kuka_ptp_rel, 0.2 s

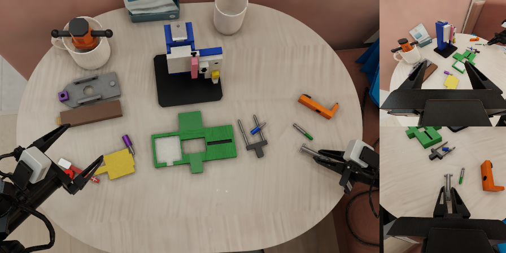R joints -17 117 -27 -24 55 -64, 310 -275 30, 43 72 -55, 86 -52 0, 11. L joints 0 97 -13 -69 -43 12, 334 215 172, 70 -68 -21, -69 -72 1, 87. Camera 159 26 910, 26 -1 -97, -6 -100 0

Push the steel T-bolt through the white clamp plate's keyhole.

R: PTP_REL {A1 9.81, A2 -6.28, A3 -3.08, A4 4.06, A5 -14.57, A6 4.95}
R: GRIP(0.0)
L: PTP_REL {A1 2.03, A2 0.43, A3 0.35, A4 -0.53, A5 -2.66, A6 0.19}
L: GRIP(87.6)
